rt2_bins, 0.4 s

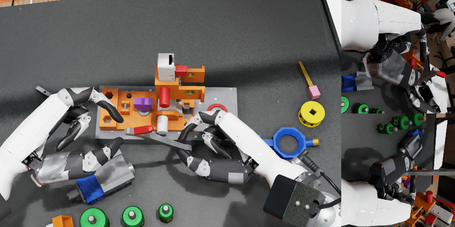R 314 -5 122, 12 96 -25, 98 -8 16, 7, tips 10 92 180, 0 115 179, -11 82 116, -28 85 117, -46 87 119. L 306 67 232, -4 -96 -27, -97 10 -22, 17, tips 6 -86 182, -4 -121 179, -16 -83 118, -33 -83 117, -51 -87 118. Camera 94 36 769, 39 -5 -92, -14 -99 0

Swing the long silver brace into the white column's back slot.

0 128 128 128 128 128 128 255 128 128 128 128 128 128 128 128 128 128 128 128 128 128 128 130 116 113 129 133 132 192 128 128 128 128 128 128 128 128 128 128 128 128 128 128 128
